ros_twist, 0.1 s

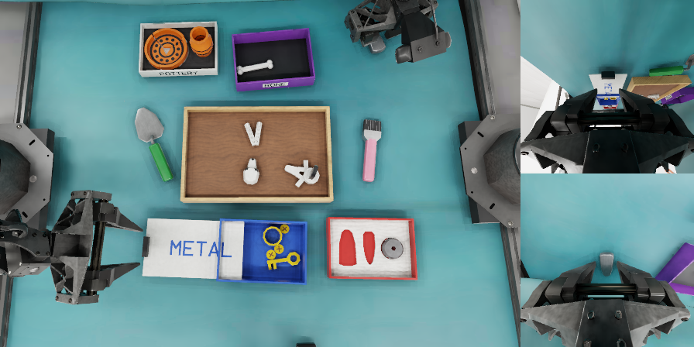R 273 -240 16, 0 -2 -100, -30 96 -2, 46. L -123 202 86, -4 -50 -87, 100 -6 -1, 47. Camera -128 -3 673, 20 0 -98, -2 -100 0

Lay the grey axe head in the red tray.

right_twist: {linear: {x: -0.008, y: 0.002, z: 0.002}, angular: {x: 0.07, y: -0.01, z: 0.01}}
right_gripper: {position: 0.001}
left_twist: {linear: {x: 0.000, y: 0.000, z: 0.000}, angular: {x: 0.00, y: 0.00, z: 0.00}}
left_gripper: {position: 0.047}
